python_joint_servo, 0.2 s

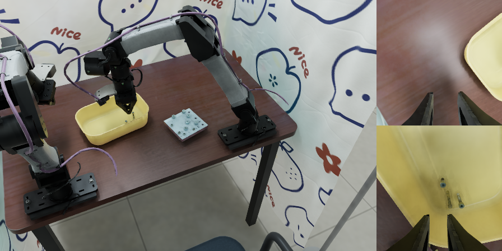R joints 60 122 102 -71 0 -19, 203 42 88, -1 -2 -100, 98 -18 -1, 18. L joints 0 66 53 -56 11 25, 252 276 164, 37 -20 -91, -47 -88 0, 24. Camera -623 190 828, 64 -29 -71, -41 -91 0
right.servo_j([1.048, 2.136, 1.786, -1.242, 0.000, -0.337])
right.gripper.move(0.018)
left.servo_j([-0.002, 1.144, 0.930, -0.973, 0.198, 0.445])
left.gripper.move(0.024)

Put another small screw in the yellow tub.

right.servo_j([1.071, 1.806, 1.440, -1.220, -0.001, -0.395])
right.gripper.move(0.016)
